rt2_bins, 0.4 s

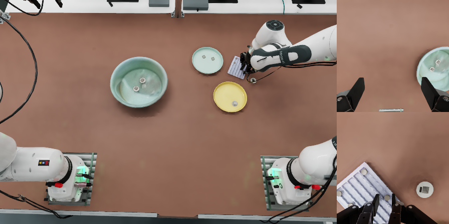R 561 -384 22, -1 1 -100, -91 -42 0, 28. L 612 523 417, 3 -5 -100, 1 -100 5, 89. Camera -55 37 1038, 33 1 -94, 1 -100 -1

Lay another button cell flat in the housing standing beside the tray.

0 128 128 128 128 128 128 174 128 128 128 128 128 128 0
